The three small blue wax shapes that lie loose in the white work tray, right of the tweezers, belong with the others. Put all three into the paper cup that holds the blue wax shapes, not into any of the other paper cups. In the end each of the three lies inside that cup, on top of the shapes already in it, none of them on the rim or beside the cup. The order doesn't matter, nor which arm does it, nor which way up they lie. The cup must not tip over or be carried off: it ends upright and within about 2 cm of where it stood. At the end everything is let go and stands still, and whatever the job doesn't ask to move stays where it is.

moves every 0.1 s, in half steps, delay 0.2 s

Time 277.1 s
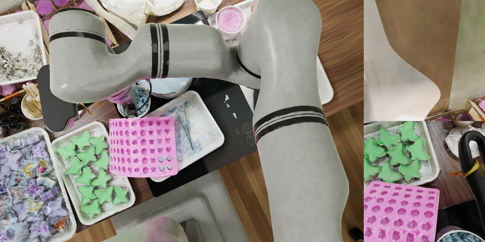C585 R468663274500600501484499599010e520588277 L345661283487556582599502514066e396621182

hold
R498496499498500499514
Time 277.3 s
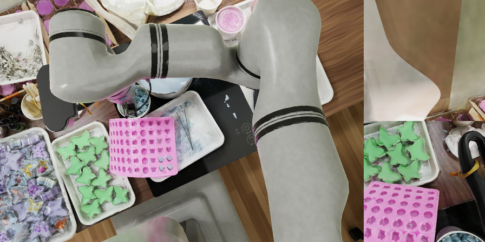C585 R468663274500600501484499599010e520588277 L345661283487556582599502514066e396621182

R500490500498500499512
R503468499500516500508
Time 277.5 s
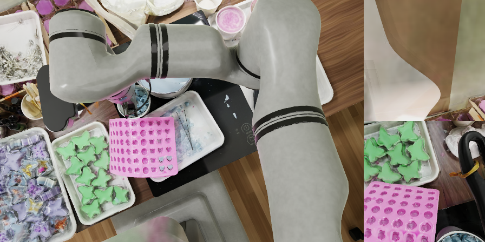C585 R468663274500600500484500599013e519588277 L345661283487556582599502514066e396621182

R507450499501530498500
R515446500500534500509
